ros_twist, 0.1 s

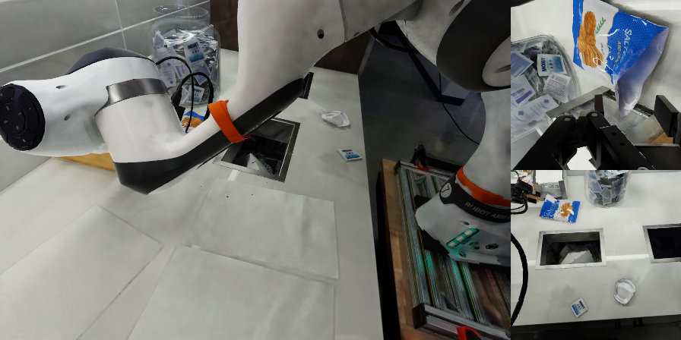R 731 98 66, 19 -80 -57, 11 59 -80, 54. Camera 373 508 419, 18 -72 -67, -94 -32 9

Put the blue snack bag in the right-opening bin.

twist: {linear: {x: 0.032, y: -0.038, z: -0.068}, angular: {x: 0.00, y: 0.00, z: 0.00}}
gripper: {position: 0.054}
